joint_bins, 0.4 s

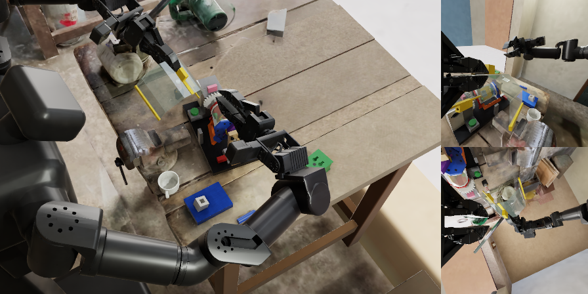R joints -70 -29 72 -49 -29 -73 49, 485 9 295, -11 99 -5, 39 9 91, 17. L joints -76 85 -77 -105 8 -44 -31, 428 181 273, 32 -84 -44, -36 32 -87, 4. Camera 103 -640 1211, 27 47 -84, 87 -49 0

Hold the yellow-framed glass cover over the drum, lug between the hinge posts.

142 137 103 134 132 122 135 42 136 124 124 128 141 136 163 0
